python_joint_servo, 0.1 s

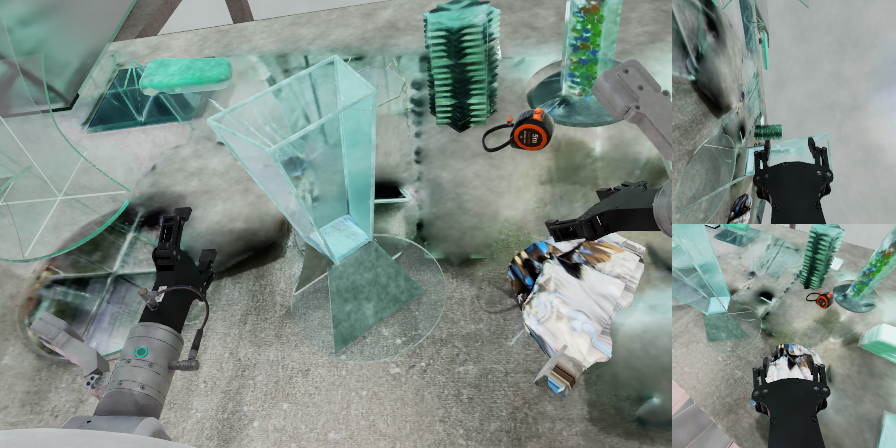R joints 33 80 -41 -101 65 31 25, 494 -297 184, 59 49 -64, 64 -77 0, 70. L joints 18 24 35 -130 -90 -44 14, 415 150 227, 100 5 0, 0 3 100, 70. Camera 0 -204 704, 65 27 -71, 18 -96 -20
right.servo_j([0.570, 1.389, -0.718, -1.760, 1.128, 0.535, 0.443])
right.gripper.move(0.070)
left.servo_j([0.307, 0.411, 0.614, -2.267, -1.567, -0.767, 0.252])
left.gripper.move(0.070)

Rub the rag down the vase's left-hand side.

right.servo_j([0.572, 1.388, -0.716, -1.758, 1.129, 0.536, 0.444])
right.gripper.move(0.071)
left.gripper.move(0.071)
